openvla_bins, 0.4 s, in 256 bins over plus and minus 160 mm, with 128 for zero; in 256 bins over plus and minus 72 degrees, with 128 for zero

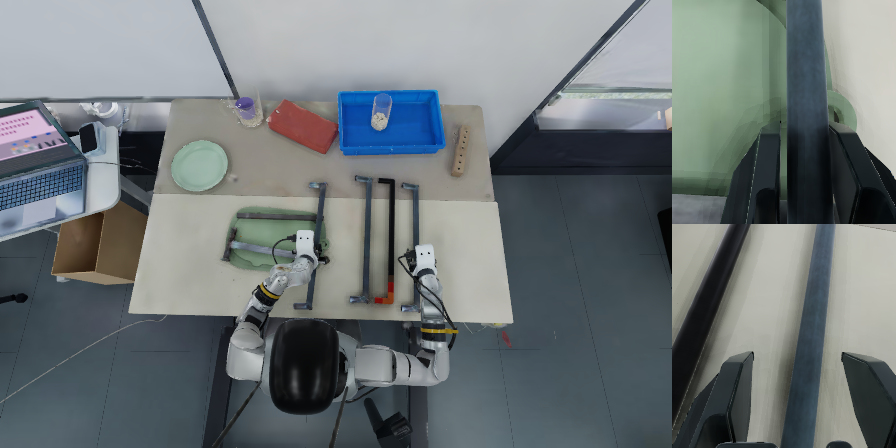R 248 81 1004, -5 -60 80, 99 -14 -4, 44. L -62 65 1025, 21 -39 90, 97 1 -22, 19. Camera 1030, 0 -30 -95

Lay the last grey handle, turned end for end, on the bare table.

101 121 95 158 141 96 173 122 123 115 128 129 130 0
